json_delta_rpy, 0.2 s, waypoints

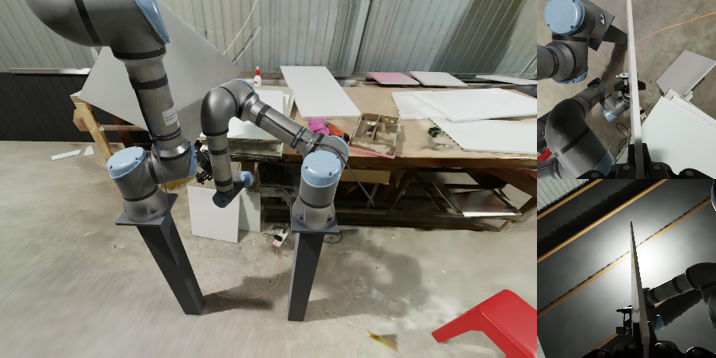R 270 217 991, -17 47 86, -83 -54 14, 6. L 312 272 1482, -6 -16 -99, 85 51 -13, 6. Camera -571 -171 1483, 78 4 -62, 5 -100 0

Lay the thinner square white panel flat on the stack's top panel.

{"right": {"position": {"x": 1.6, "y": -19.6, "z": 16.2}, "rotation": {"roll": -5.3, "pitch": 0.1, "yaw": -5.2}, "grip": 0.00}, "left": {"position": {"x": 11.1, "y": 19.2, "z": 10.0}, "rotation": {"roll": -5.2, "pitch": -0.1, "yaw": -5.2}, "grip": 0.00}}
